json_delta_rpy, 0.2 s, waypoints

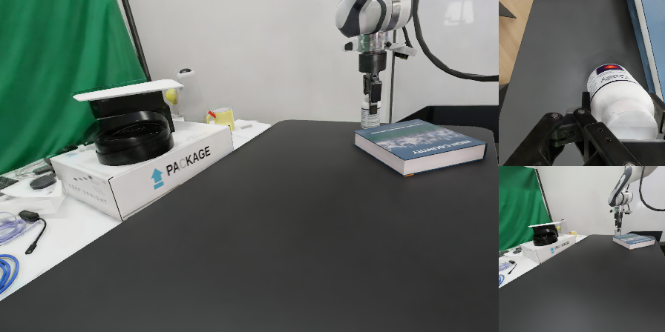R 544 -538 85, 0 0 -100, -41 91 0, 57. Camera 316 429 354, 55 -73 -40, -83 -55 -13

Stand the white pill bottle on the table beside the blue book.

{"arm": {"position": {"x": 1.2, "y": -1.3, "z": -18.5}, "rotation": {"roll": -0.1, "pitch": -0.8, "yaw": 0.5}, "grip": 0.19}}
